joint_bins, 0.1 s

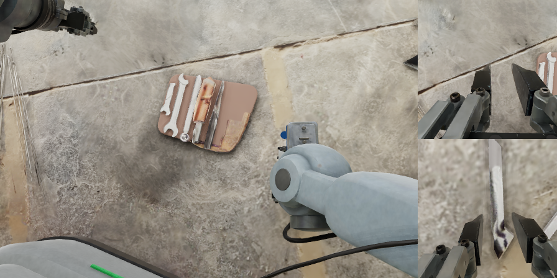R joints -6 51 -92 93 114 -21 39, 267 -182 24, 0 0 -100, 37 -93 0, 32. L joints -3 -29 74 -111 -129 13 -57, 397 249 202, 26 4 -97, 13 -99 0, 22. Camera 203 -148 855, 13 19 -97, 36 -92 -13

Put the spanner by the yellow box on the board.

127 129 128 126 127 128 127 78 128 128 128 128 128 128 128 55
